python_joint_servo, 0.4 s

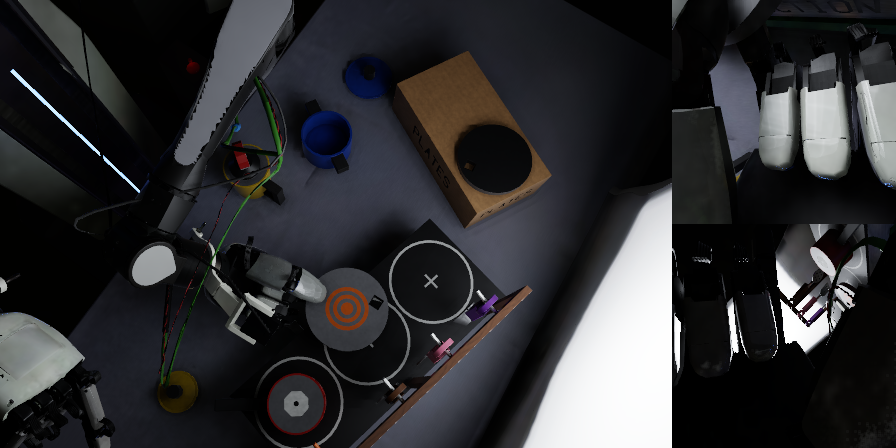R joints -53 -23 7 -122 -74 37, 320 -285 201, 34 5 -94, -93 -14 -34, 90, tips 39 129 71, 43 9 79, 22 74 7, 36 73 -8, 46 74 -26. L joints 19 -113 74 38 90 144, 458 4 110, 60 80 0, -1 0 -100, 8, tips 47 -86 63, 46 -50 66, 24 -71 8, 36 -69 -6, 50 -67 -21. Camera 542 -80 833, -16 23 -96, 82 58 0
right.servo_j([-0.920, -0.399, 0.130, -2.133, -1.292, 0.652])
right.gripper.move(0.090)
right.move_thumb(0.039, 0.129, 0.071)
right.move_index(0.043, 0.009, 0.079)
right.move_middle(0.022, 0.074, 0.007)
right.move_ring(0.036, 0.073, -0.008)
right.move_little(0.046, 0.074, -0.026)
left.servo_j([0.325, -1.973, 1.300, 0.661, 1.572, 2.518])
left.gripper.move(0.008)
left.move_thumb(0.047, -0.086, 0.063)
left.move_index(0.046, -0.050, 0.066)
left.move_middle(0.024, -0.071, 0.008)
left.move_ring(0.036, -0.069, -0.006)
left.move_little(0.050, -0.067, -0.021)

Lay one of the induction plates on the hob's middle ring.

right.gripper.move(0.095)
right.move_index(0.043, 0.010, 0.079)
left.servo_j([0.347, -1.988, 1.319, 0.688, 1.553, 2.515])
left.gripper.move(0.000)
